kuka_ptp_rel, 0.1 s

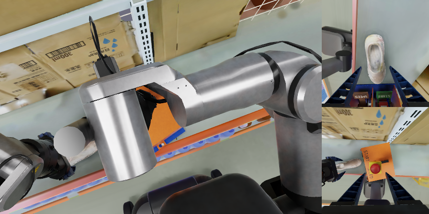R joints -127 -35 66 -89 -104 100 -7, 326 48 265, 26 1 -97, 9 -100 1, 59. L joints -95 95 -90 -124 -79 -70 117, 300 280 59, 0 -2 -100, 97 26 0, 79. Camera 205 11 846, 18 -6 -98, -33 -94 0

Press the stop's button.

R: GRIP(59.5)
L: PTP_REL {A1 -0.60, A2 0.38, A3 0.46, A4 0.00, A5 0.80, A6 -0.87, A7 0.19}
L: GRIP(79.2)
